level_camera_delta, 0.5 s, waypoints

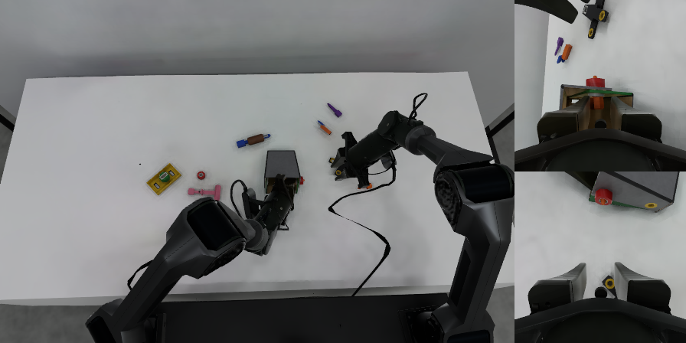R 194 890 363, -41 91 -6, -21 -3 98, 29. L 69 914 333, 40 52 75, 5 81 -59, 23. Camera 954, -2 93 38, 100 2 0

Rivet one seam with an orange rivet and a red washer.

R583496489500502485499 L482468481506500507512
